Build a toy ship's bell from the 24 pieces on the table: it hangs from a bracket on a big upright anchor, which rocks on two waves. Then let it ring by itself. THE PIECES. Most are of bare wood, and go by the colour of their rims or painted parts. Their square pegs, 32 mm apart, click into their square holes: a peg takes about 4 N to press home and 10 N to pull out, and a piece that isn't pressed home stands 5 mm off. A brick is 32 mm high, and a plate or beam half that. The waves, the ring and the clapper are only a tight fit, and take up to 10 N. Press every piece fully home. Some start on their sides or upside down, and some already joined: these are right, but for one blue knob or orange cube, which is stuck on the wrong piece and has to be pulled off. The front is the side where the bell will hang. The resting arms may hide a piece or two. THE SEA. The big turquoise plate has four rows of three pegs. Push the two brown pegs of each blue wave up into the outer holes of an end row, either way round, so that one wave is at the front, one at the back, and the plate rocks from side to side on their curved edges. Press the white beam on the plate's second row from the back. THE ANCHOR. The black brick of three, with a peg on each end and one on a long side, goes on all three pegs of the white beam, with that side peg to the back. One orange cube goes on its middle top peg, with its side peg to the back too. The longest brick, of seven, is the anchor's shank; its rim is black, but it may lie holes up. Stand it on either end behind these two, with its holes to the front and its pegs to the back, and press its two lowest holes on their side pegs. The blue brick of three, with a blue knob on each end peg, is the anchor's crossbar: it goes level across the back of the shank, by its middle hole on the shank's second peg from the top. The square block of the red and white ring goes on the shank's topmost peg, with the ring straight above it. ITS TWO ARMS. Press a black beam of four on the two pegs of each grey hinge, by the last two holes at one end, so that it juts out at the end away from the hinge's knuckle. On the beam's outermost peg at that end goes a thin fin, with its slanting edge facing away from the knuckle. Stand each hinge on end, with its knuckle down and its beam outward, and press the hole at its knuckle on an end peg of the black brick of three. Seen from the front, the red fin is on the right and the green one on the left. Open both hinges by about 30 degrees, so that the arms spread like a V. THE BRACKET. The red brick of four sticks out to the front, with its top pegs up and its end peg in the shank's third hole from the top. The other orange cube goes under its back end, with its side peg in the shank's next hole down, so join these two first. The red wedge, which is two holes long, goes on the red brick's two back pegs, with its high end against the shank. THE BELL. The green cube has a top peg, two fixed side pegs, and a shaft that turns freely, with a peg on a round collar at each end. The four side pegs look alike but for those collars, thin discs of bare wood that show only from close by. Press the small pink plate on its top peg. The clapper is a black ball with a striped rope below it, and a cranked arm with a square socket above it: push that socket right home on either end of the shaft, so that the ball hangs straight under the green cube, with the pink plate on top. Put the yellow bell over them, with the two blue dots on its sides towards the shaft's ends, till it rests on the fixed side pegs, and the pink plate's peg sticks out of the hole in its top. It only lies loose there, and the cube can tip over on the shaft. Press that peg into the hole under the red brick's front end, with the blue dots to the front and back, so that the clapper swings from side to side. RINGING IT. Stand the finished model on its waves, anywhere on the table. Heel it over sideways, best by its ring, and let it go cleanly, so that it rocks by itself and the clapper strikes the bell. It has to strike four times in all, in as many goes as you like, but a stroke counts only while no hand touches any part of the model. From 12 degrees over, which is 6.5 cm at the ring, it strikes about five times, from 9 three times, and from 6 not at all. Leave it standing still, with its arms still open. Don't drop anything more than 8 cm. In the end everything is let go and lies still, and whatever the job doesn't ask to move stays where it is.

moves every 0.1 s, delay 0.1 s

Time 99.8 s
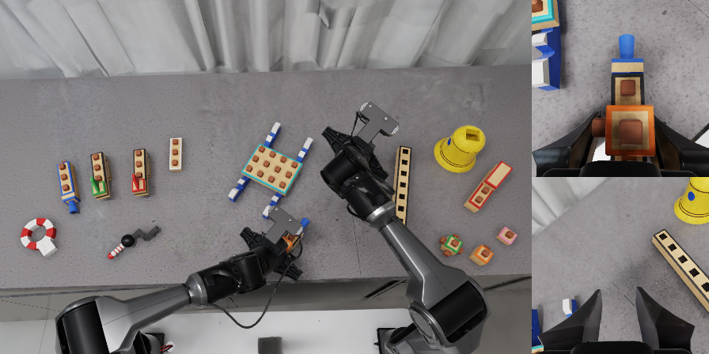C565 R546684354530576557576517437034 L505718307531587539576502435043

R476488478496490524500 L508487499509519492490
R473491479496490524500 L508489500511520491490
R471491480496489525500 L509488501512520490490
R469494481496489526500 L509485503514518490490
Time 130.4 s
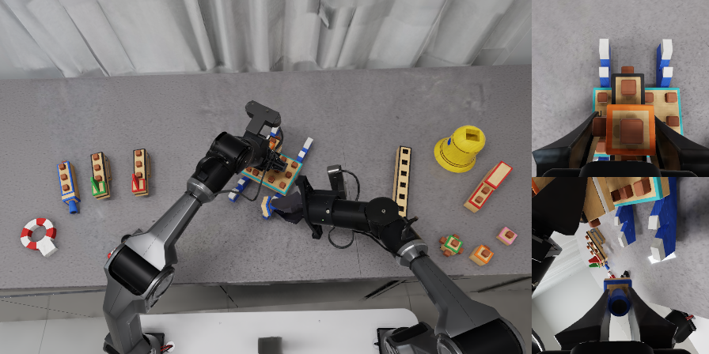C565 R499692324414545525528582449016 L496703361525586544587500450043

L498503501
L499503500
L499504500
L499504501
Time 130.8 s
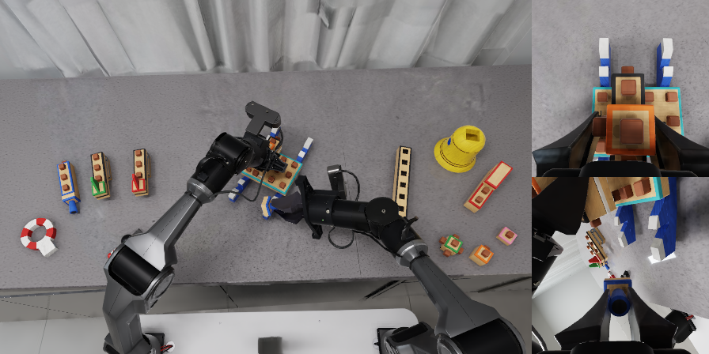C565 R499692324414545525528582449016 L495703361525586544587500450043

L500504501
L500505501
L499504500
L499503500
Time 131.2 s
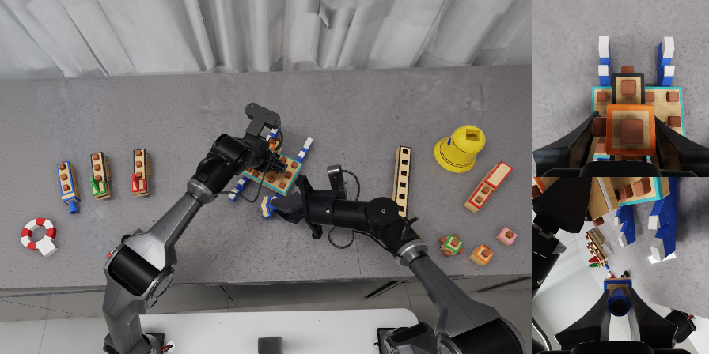C565 R499692324414545525528582449016 L496704361526586544587500451043

L499503500
L499503500
L499502500
L499502500
L499502500
L499502500
L499502500
L499502500
L499502500
L499502500
L499502500
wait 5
L499500500
L498498500
L498498500
L497499501
L498499499
L499500497
L499501498
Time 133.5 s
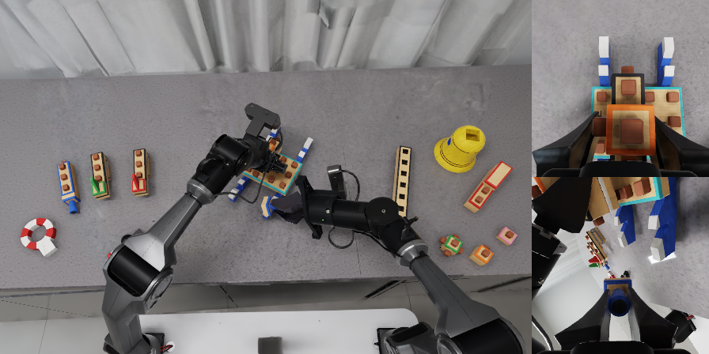C565 R499692324414545525528582449016 L495704361526586545587499451043

L499501499
L500501500
hold
L501498501
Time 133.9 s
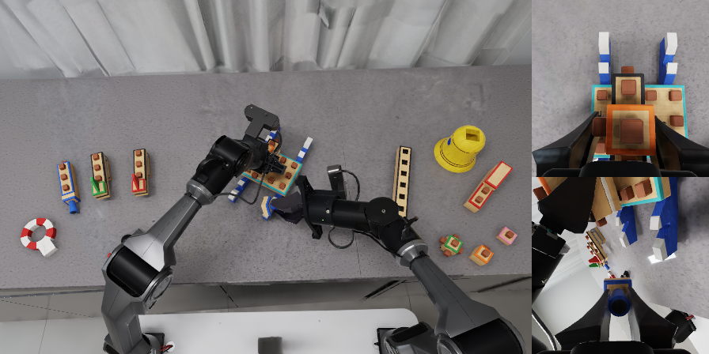C565 R499692324414545525528582449016 L495705360525586544587500451043

L501498501
L501498501
L501498501
L501498501
L501498500
L501498500
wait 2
L498512496498500502490
L495526492496500504490
L491539487493499507490
L487549482488499510490
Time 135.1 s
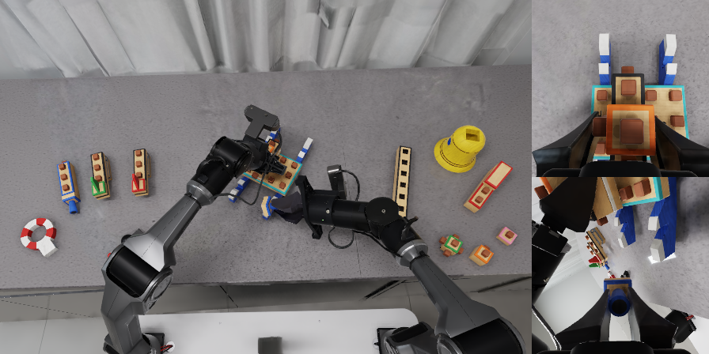C565 R499692324414545525528582449016 L495706361526586545587500451043

L485560478484499513490
L482566475482499514490
L480572472480499515490
L480571472480499515490
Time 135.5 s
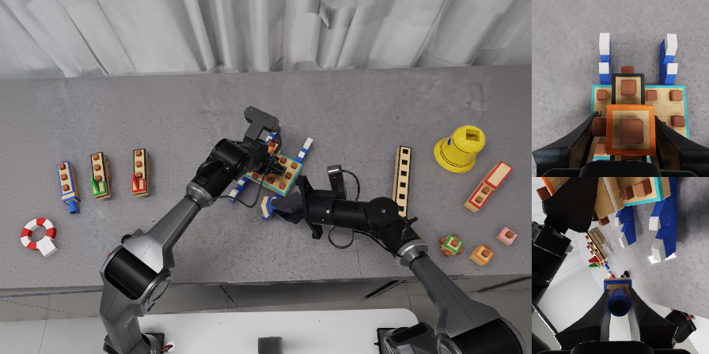C565 R499692324414545525528582449016 L495706360526585546587500451043

L481568473480499515490
L481565474481499514490
L481565474481499514490
L481565474481499514490
L481565474481499514490
L481565474481499514490
L481565474481499514490
L481565474481499514490
L481565474481499514490
L481565474481499514490
L481565474481499514490
L481565474481499514490
L500500500500500500490
hold
L498508497
L498508497
L498507498
L497506499499500502490
L497506499
L497506499
L497506499
L498506498
L498506499
L498506499
L498506499
L498506499
L498505499
L498505499
L498505499
L498504499499500501540
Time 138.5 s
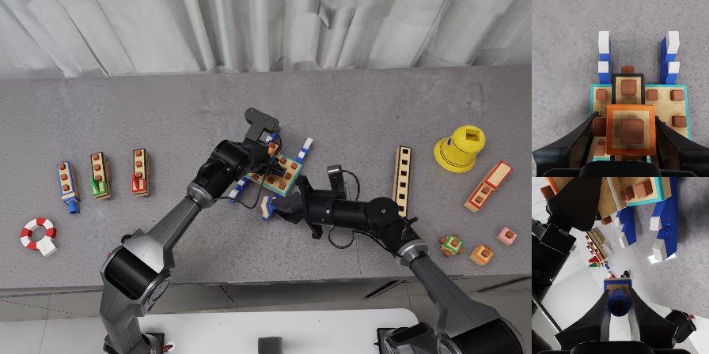C565 R499692324414545525528582449016 L495707360525585546587500451043

L498504499499500501540
L499503499500500501533
L503495501501500498514
L505495500
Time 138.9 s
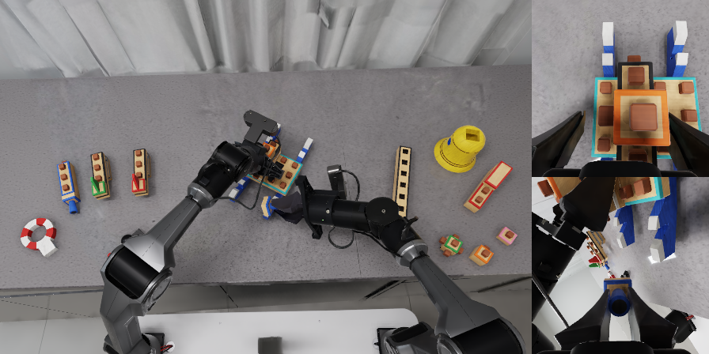C565 R499692324414545525528582449016 L493709360522587545587502451080

L505495500
L505495500
L505496500
L501484494
L497473488
L493464483
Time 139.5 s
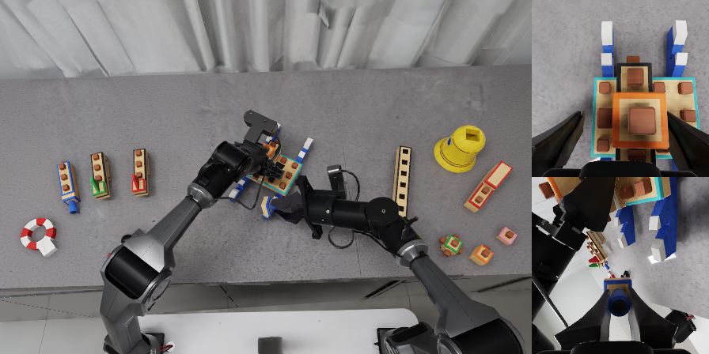C565 R499692324414545525528582449016 L493709359523587544587502451081

L490456481
L489455481
L489457482501500499500
L485467490500498500500
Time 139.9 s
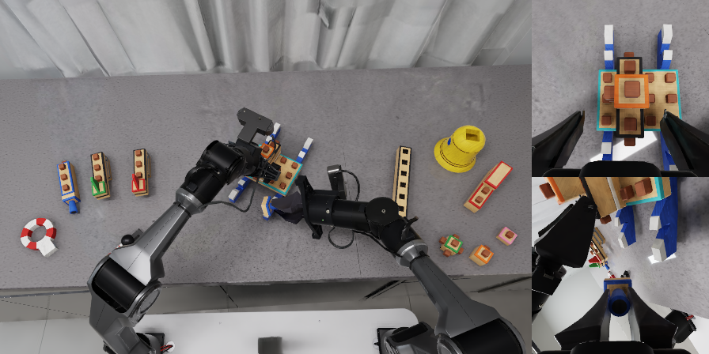C565 R499692324414545525528582449016 L490698354523587544587501451081

L480476498500497500500
L471487509500495500500
L463493517501493500500
L462496519501492500500
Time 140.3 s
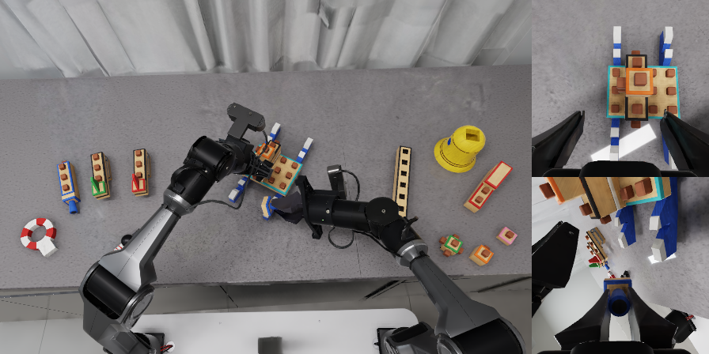C565 R499692324414545525528582449016 L485693353522587544589501453081

L460499518501492500500
L460500518501492500500
L460500519501492500500
L459500518501491500500
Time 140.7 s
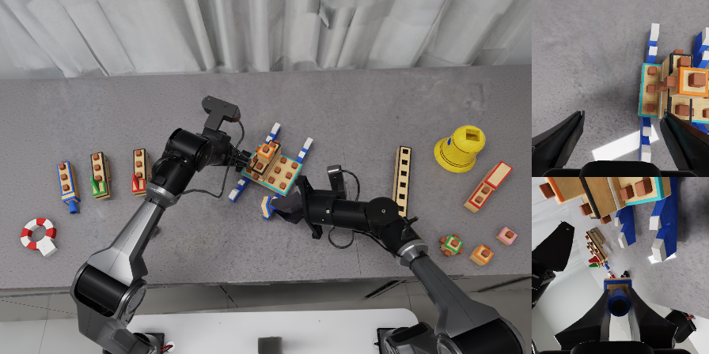C565 R499692324414545525528582449016 L472694358517588545592502462081

L457500517501491499500
L458501515501491499500
L457500514501491499469
L457500512502491500469
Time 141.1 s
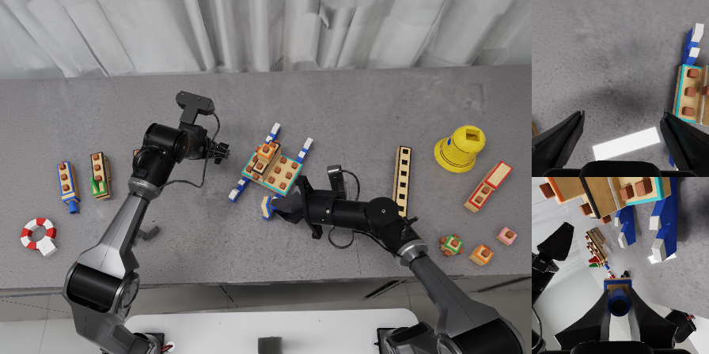C565 R499692324414545525528582449016 L458696363512588546596502471075

L457500511502492500482
L456500510502492500500
L455500509501491499500
L456500507501491499500
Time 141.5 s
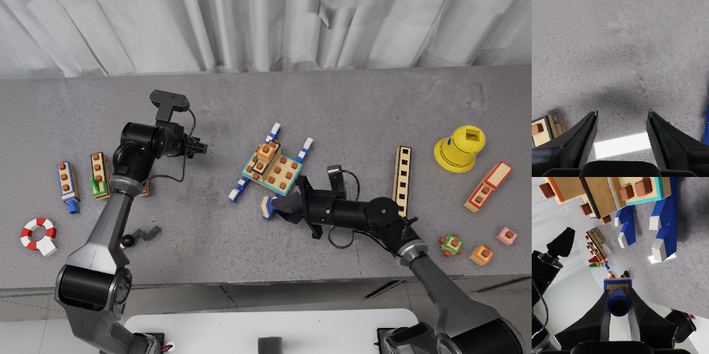C565 R499692324414545525528582449016 L444697366507588547598503480051

L456500505501491499500
L456500504502491500500
L456500503502491500500
L455499502502491499500
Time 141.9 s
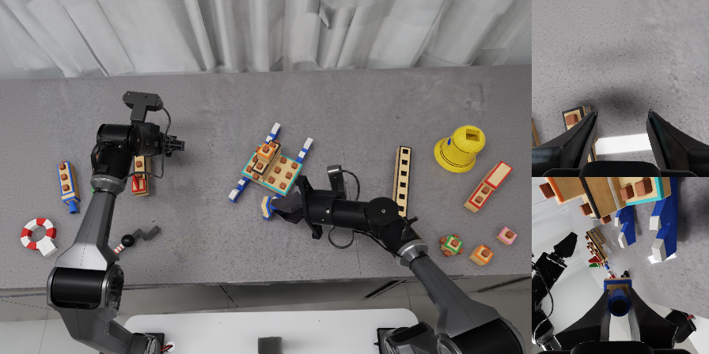C565 R499692324414545525528582449016 L430699367502588547599503490051

L455500500502491499500
L456500499502491499500
L456500497502491500500
L456500496501491500500
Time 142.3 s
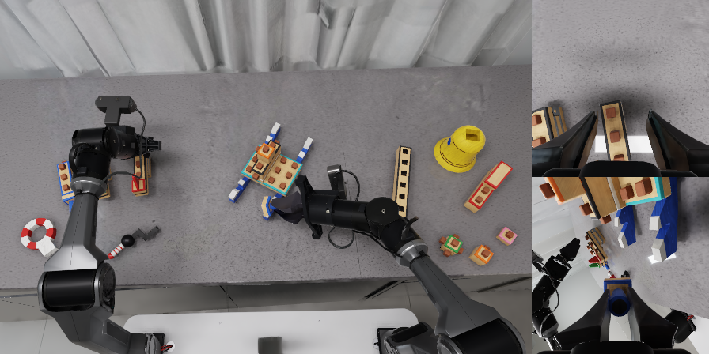C565 R499692324414545525528582449016 L416701366498588547600503500051

L456500495501491499500
L456500493502491499500
L456501492502491499500
L457500491502491500500
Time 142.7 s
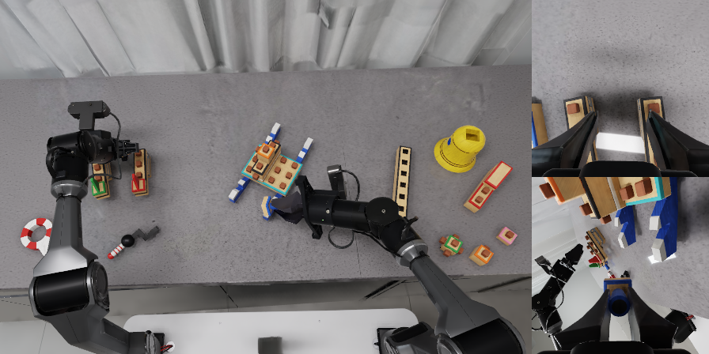C565 R499692324414545525528582449016 L401702364493588546600503509051

L457500489502491500500
L457500488502490499500
L459500487502490499500
L459500485502490499500
